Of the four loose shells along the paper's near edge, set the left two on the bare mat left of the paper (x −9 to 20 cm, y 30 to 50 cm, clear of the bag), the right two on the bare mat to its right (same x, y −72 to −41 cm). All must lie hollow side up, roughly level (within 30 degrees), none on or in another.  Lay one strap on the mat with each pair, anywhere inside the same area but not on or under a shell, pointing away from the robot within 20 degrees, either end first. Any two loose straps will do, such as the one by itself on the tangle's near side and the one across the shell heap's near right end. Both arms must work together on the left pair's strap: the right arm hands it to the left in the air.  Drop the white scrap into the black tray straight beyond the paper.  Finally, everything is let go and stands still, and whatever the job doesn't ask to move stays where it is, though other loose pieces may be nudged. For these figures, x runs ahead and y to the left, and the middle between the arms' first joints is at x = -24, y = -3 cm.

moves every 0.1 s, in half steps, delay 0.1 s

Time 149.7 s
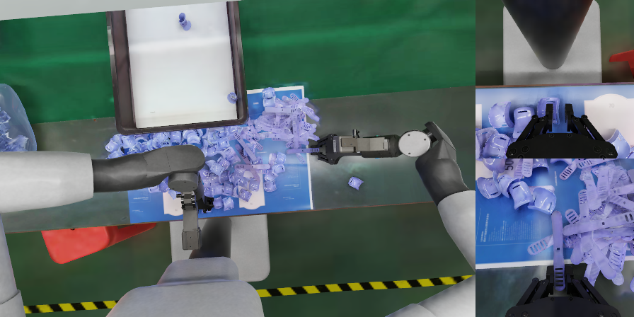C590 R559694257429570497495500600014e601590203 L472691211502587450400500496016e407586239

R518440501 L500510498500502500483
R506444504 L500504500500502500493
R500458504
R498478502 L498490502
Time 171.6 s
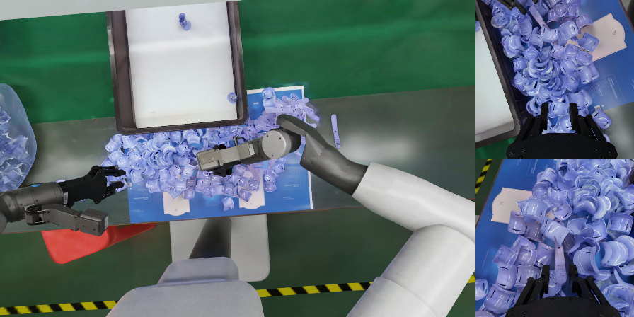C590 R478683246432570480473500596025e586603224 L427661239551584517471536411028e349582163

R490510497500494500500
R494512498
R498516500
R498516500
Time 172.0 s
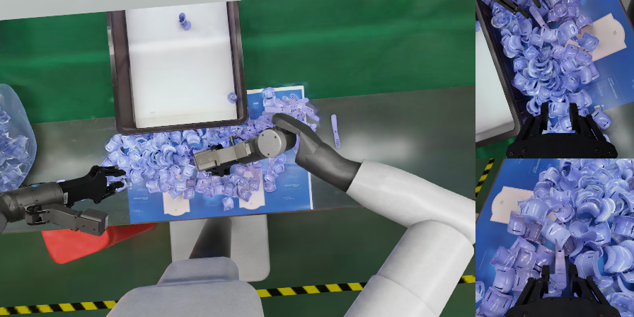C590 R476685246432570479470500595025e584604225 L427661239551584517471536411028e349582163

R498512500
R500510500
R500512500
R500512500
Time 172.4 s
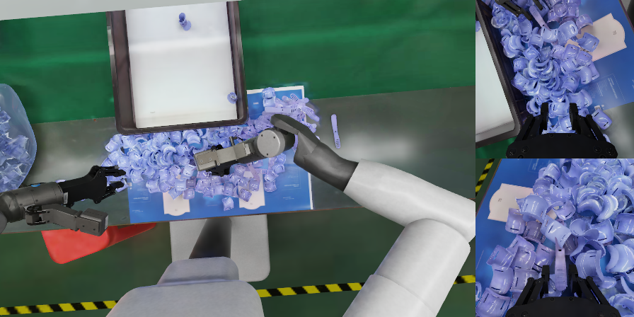C590 R476687246432570478470500595025e583605225 L427661239551584517471536411028e349582163

R500512500
R500510500
R500508500
hold
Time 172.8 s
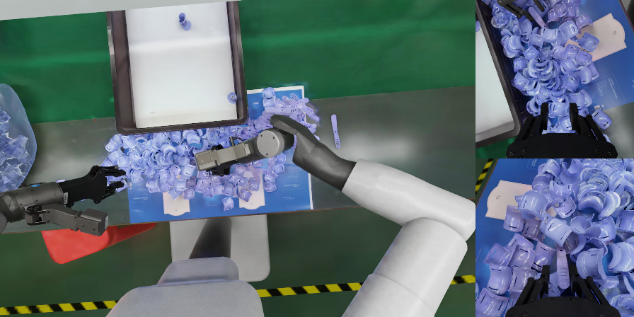C590 R476689246432570478470500595025e583606226 L427661239551584517471536411028e349582163

hold
hold
hold
hold
R500502500500500500483
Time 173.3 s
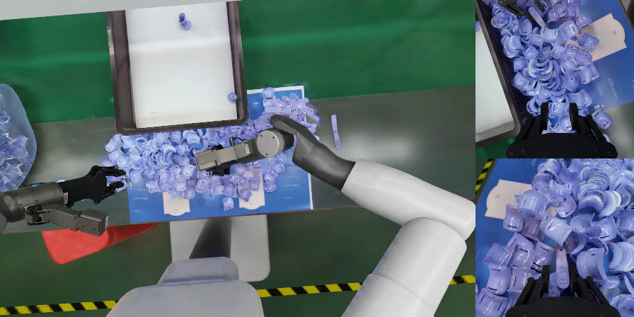C590 R476689246432570478470500595025e583606226 L427661239551584517471536411028e349582163

R500502500500500500483
R500502500500500500489
R500500498500500500494
R508494499500500500494
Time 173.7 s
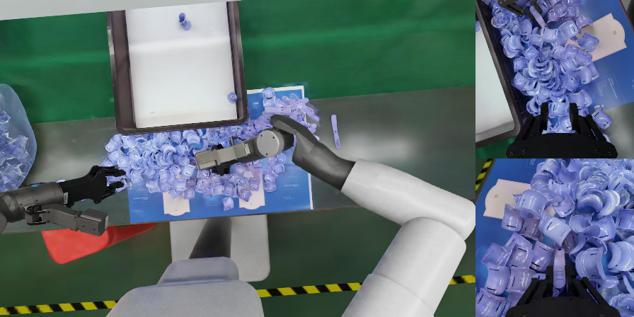C590 R476690246432570479470500596015e583606225 L427661239551584517471536411028e349582163

R518486501500498500494
R534478506
R543476509
R541464509
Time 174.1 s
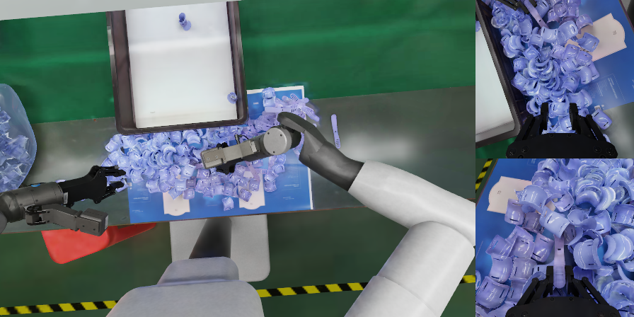C590 R482686248432570479470500595015e586603223 L427661239551584517471536411028e349582163

R534452508
R518454507
R506460506
R500476502
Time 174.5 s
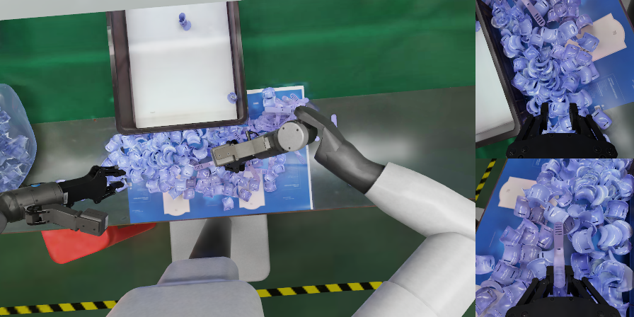C590 R486678249432570478470500595015e590599221 L427661239551584517471536411028e349582163

R500488504
R500496502
R500496502
R500496502
R500496504
R500496504
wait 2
R492492499500506504490 L510500501496498496500
R482486497497510510490 L520500503491494491500
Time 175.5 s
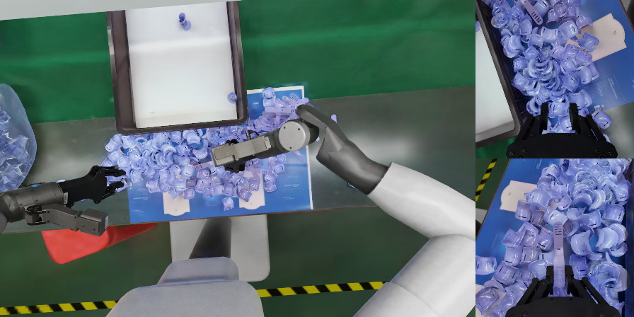C590 R486676249431569480471499596014e591599220 L427661239552584516472535411028e349583165

R471480488495514516490 L541502509481488483500
R463474485495518520490 L559502514475482478500
R461470481494518522490 L573504517470478474500
R461472481496518522490 L579506516466476470500
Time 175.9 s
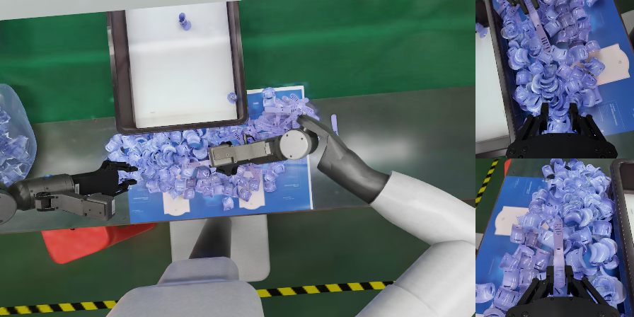C590 R478671248420559487484500599014e592600217 L439661242563577510489522403028e350587173

R469478486497514516490 L573508515470476472500
R477484486495510512490 L567508513472480476500
R486490493497506508490 L548506507479486483500
R496498494 L530504506489492489500
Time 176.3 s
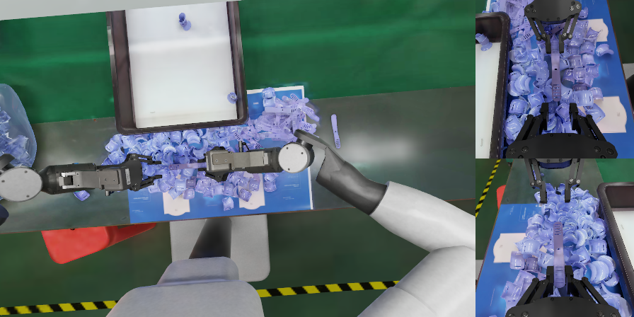C590 R473667246414551493492500600014e594601214 L453661245575566506506503400028e351592182

L512504501494496496500
L504504498
hold
hold
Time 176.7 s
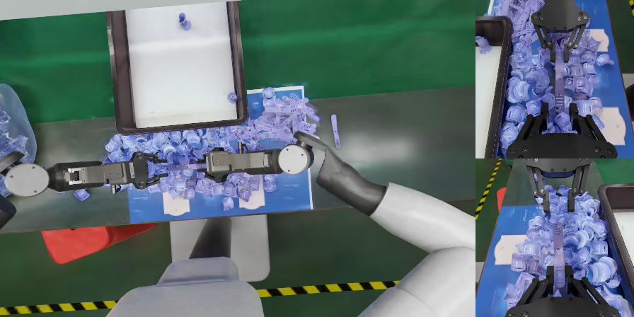C590 R473667245414551493492500600014e594601214 L454662245576564506507501400028e352594185

hold
L514512499
R500500500500500500504 L528522500498502500500
L524530498
R500500500500500500490 L512532499
L504520498500502500480
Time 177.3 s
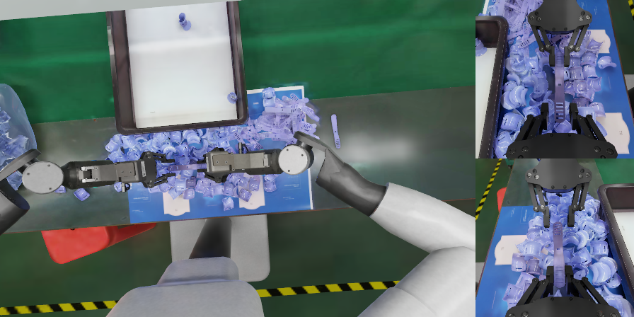C590 R473667245414551493492500600014e594601214 L458667245576564505507500400028e354597188

R500500500500500500504 L502508498500502500480
L500502500500500500489
R500500500500500500490 L498502500500500500495
L498502500500500500495
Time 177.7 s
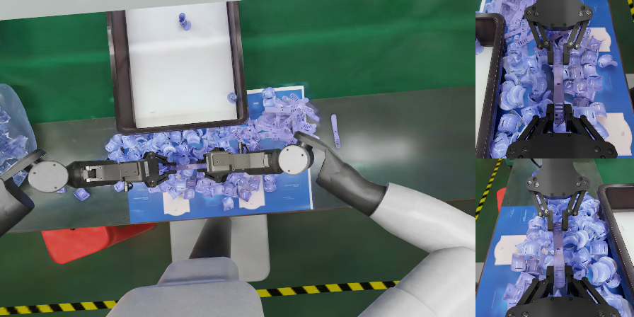C590 R473667246414551493492500600014e594601214 L459668245576564505506500400014e354597189

R500500500500500500504 L500502500500500500495
R500500498500500500514
R500498498500500500513
R516494501500500500509 L486504499500492500490
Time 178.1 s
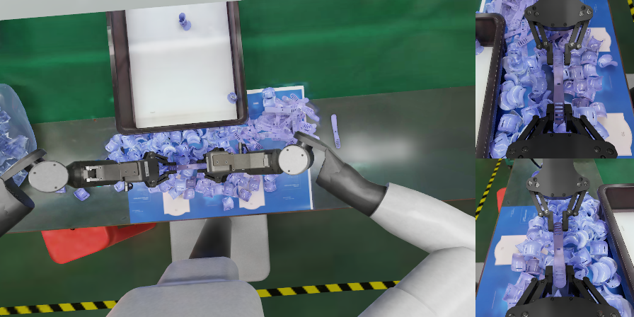C590 R473667245414551493492500600024e595601213 L459668245576564505506500400014e353597187

R532492504 L474506500500484500490
R548500499499506484490 L444512498500468500504
R557510488496512468490 L422516501500454500500
R548518477495516456493 L406522493498446500490
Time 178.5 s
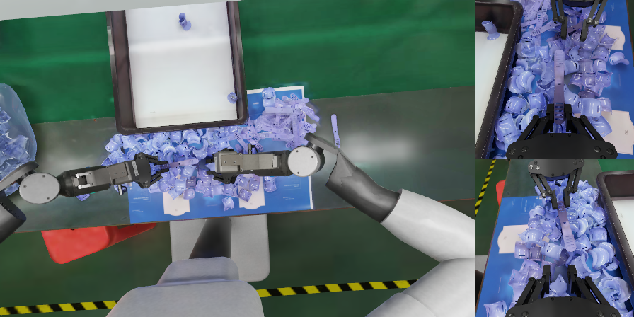C590 R483668244421561496497503600018e597598210 L448670246574564522528501404014e351592178

R540528469494520447500 L400522491498444500490
R537526462494518445500 L399524489496442500504
R537526462494518445500 L400524491496442500500
R550526449494518447500e480530525 L399526489498442500490
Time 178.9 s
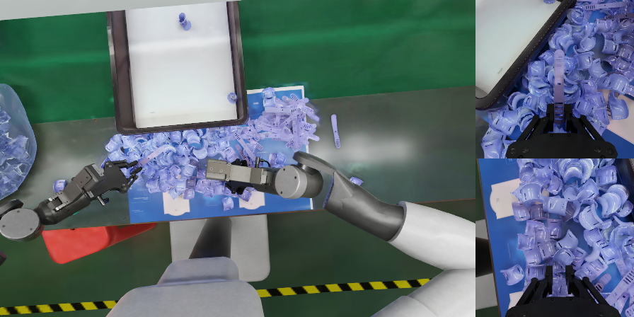C590 R493675238453588502516507598017e597596211 L427674247558564551566501425014e350583163

R567532434494516447500e481538517 L394528491498442502490
R571532427486516447500 L389532488496442500504
R569528429482514447500 L384532490498444500500
R568524451489512451500e450452581 L378536492498444502490
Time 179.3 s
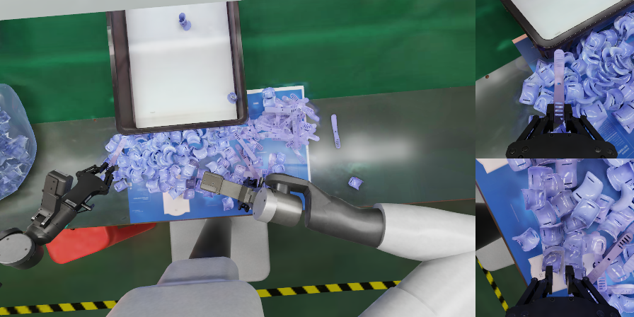C590 R503680226480598499529507595017e593598217 L407679247535563569589500455014e350578158

R565522460493510455500e451452571 L380534492498444500490
R545512481498504472500e467460548 L394532493498448500504e497502516
R516502501501498490500 L408532494500454500500e496510522
R502500506 L448536494500474500490
